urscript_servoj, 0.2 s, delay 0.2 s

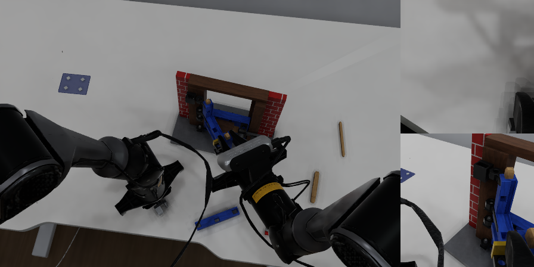R joints 50 116 -28 17 -65 -3, 308 -28 156, 78 52 -34, 55 -83 0, 16. L joints -42 120 -48 9 21 -96, 223 106 21, 2 -2 -100, 71 -71 3, 10. Camera 5 -17 886, 39 5 -92, 13 -99 0
servoj([0.8679, 2.0169, -0.4953, 0.2976, -1.1367, -0.0449]) # right
rq_move(214) # right
servoj([-0.7363, 2.0920, -0.8309, 0.1616, 0.3702, -1.6735]) # left
rq_move(229) # left

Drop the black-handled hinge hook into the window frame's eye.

rq_move(255) # right
servoj([-0.7468, 2.1039, -0.8368, 0.2162, 0.3722, -1.7355]) # left
rq_move(255) # left
